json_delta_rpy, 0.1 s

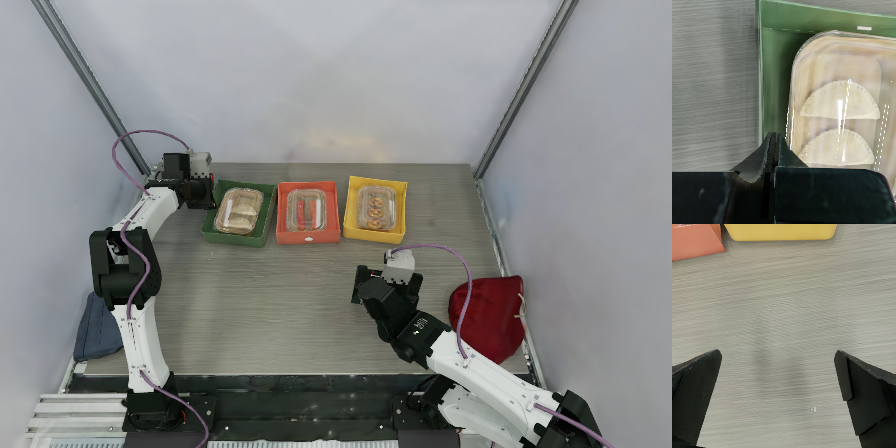R 256 -179 150, 86 -5 -51, -10 -99 -8, 93. L 562 297 70, 62 -18 -76, -9 -98 15, 0. Camera -92 -46 940, 55 -3 -83, -1 -100 3

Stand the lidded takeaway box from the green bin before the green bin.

{"left": {"position": {"x": 0.9, "y": 0.1, "z": -2.7}}}
